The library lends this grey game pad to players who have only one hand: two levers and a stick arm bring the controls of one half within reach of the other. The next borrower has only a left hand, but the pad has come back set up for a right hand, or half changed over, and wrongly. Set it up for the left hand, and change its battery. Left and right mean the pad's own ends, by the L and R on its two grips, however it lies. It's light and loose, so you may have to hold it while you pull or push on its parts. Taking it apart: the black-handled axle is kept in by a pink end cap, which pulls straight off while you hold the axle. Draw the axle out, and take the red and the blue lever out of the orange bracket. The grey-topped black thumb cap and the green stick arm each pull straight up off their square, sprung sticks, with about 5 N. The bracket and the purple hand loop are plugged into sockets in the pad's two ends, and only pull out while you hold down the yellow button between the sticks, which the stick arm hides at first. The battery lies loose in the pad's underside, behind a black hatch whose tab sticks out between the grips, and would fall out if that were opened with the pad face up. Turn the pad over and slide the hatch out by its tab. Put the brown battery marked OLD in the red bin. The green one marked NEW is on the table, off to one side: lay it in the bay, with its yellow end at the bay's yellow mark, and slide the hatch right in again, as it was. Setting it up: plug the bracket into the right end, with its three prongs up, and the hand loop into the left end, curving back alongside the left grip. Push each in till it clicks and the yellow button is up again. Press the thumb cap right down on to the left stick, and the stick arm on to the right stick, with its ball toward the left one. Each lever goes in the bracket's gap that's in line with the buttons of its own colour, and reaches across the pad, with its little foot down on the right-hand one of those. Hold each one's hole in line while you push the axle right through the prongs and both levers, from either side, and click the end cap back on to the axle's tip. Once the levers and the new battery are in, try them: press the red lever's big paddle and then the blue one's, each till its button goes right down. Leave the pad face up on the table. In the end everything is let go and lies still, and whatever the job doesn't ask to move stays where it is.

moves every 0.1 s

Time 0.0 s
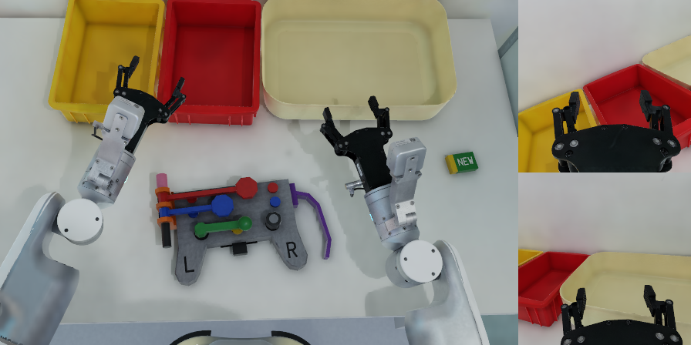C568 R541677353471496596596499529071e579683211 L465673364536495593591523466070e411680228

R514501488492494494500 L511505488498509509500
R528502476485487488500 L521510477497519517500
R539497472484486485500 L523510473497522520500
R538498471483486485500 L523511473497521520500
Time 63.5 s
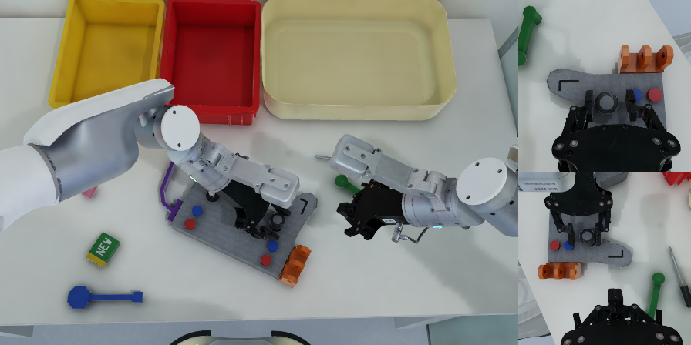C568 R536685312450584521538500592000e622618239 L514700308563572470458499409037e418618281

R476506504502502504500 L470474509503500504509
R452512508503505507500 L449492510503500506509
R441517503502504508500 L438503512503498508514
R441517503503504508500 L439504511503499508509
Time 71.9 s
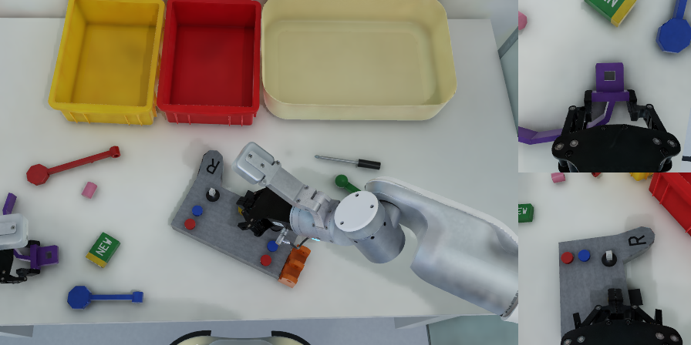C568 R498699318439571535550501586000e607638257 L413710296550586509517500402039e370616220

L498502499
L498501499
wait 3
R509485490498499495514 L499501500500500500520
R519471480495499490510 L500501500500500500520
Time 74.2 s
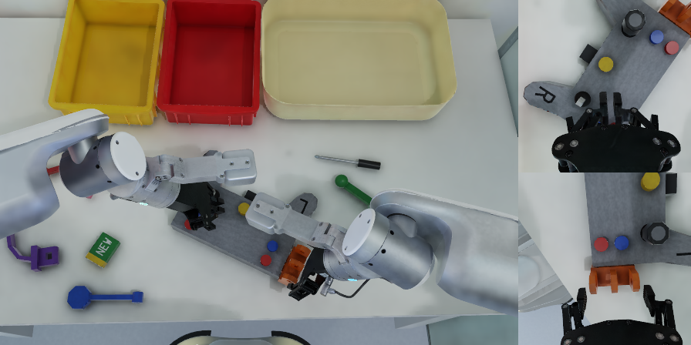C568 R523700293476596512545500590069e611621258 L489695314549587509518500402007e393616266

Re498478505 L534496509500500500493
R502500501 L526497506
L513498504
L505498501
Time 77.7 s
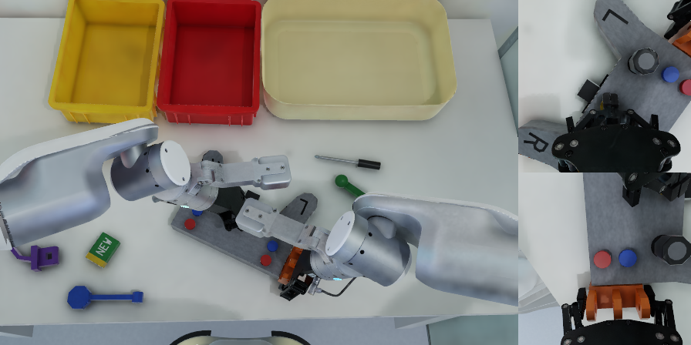C568 R520709294477597510543501590065e605613265 L502705316550586509517500402000e403623273

R500499501500500499460e497495503 L497504499
R500499500500499499460 L497504499
R500499501500499500460 L497504499
R500499501500500500460 L497504499
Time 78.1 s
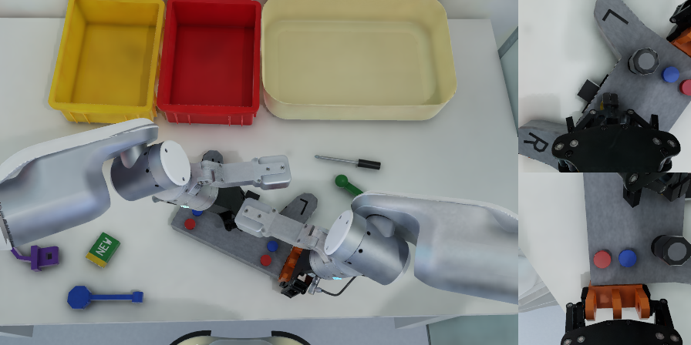C568 R520709294477597510543501590060e604612265 L502705316550586509517500402000e403623273

R503500499 L497504499
R507500497 L497504499
R513500494 L497504499
R517500492 L497504499
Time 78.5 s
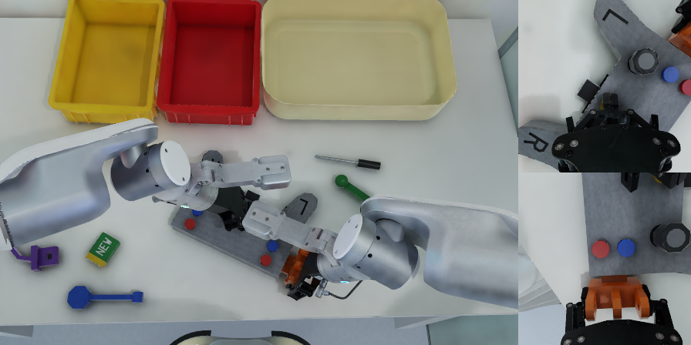C568 R523709292477597510543501590060e607612263 L502705316550586509517500402000e403623273

R516500492e510490489 L497504499
R514500492e508489490 L497504499
R512500495 L497504499
R509500496 L497504499
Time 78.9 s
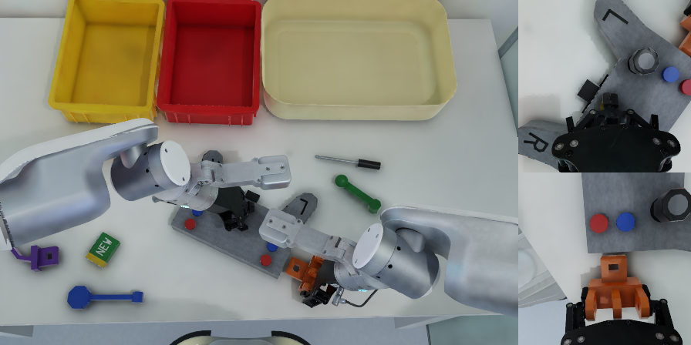C568 R528709290477597510543500590060e610610259 L502705316550586509517500402000e403623273

R504500498 L497504499
L497504499
L497504499
L497504499
L497504499
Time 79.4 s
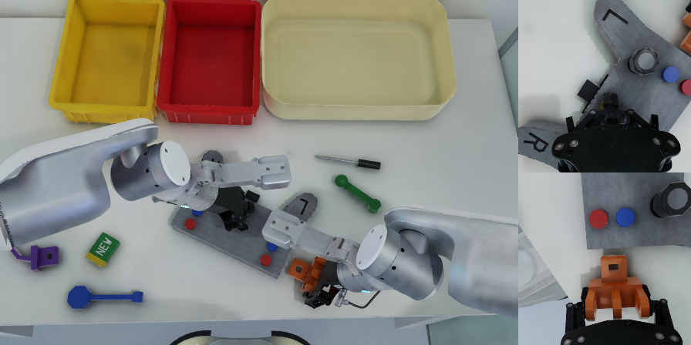C568 R529709290477597510543501590060e611609258 L502705316550586509517500402000e403623273

L497504499
L497504499
L497504499
L497504499
L497504499
L497504499
L497504499
L497504499
R504483501501500501490 L495485500499496500500
R509466503 L494467502499493500500
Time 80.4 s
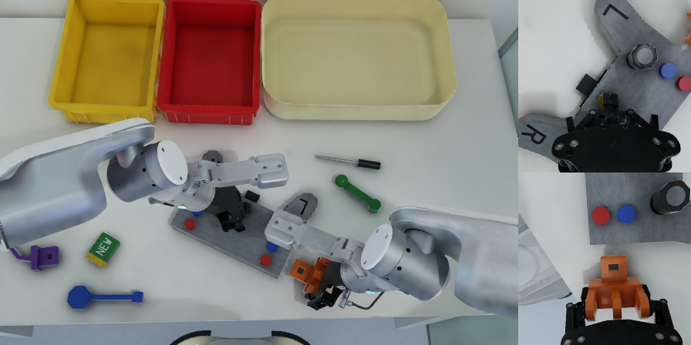C568 R530705289477597510543501590060e613608255 L500702316548587509522499402000e402623272

R520460518504502505490 L493470510501484499514
R528462529506503509490 L492482514502476499510
R529469528505504508490 L490494509500474499519
R526474525504504506490 L491495510500474499512
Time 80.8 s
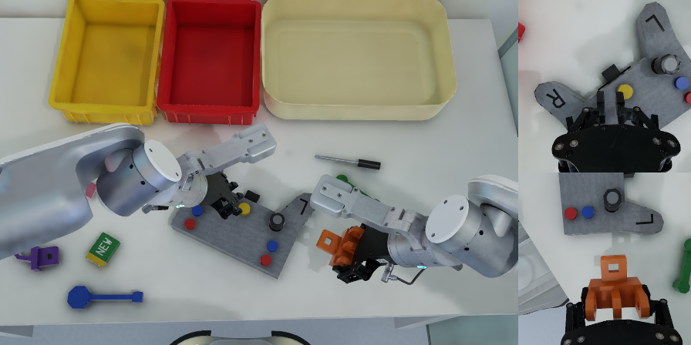C568 R539692297468593515544500590060e620605242 L496696321543587525550500414013e398627269

R519480519503503505490 L494497506500483499523
R515485515503502504490 L499497503500493499517
R508493507 L497496506500489499526e500495501
R503498503 L495496509501483499518e501496502
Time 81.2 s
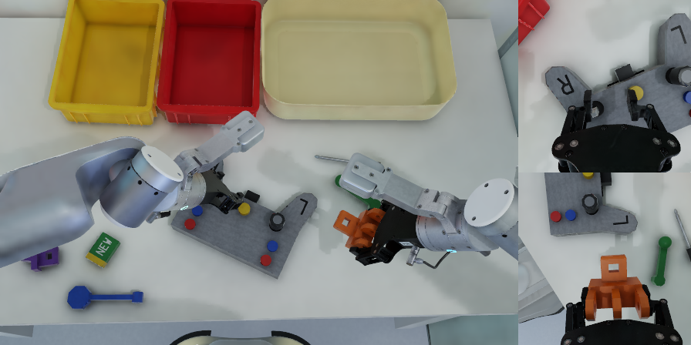C568 R545686303463591520546500589060e623605235 L492696324535587534571499429044e398630268

L492497510501480500521
L492498509500478500513
L492498511501476499507
L491498511501474499500
